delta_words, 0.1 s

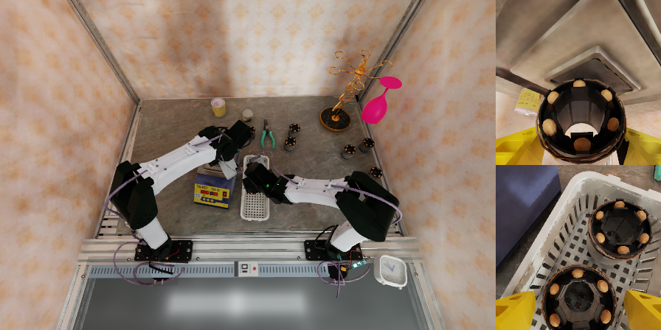R 33 797 382, -25 76 60, 92 0 39, 64. L -113 692 439, -26 82 51, -82 10 -57, 49. Camera 852, 0 87 49, 100 0 0

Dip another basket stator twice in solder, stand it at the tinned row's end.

R down 3 tipnear 2 tipright 1 close 1 L left 4 down 8 near 3 tipnear 2 ccw 1 tipleft 2 close 42
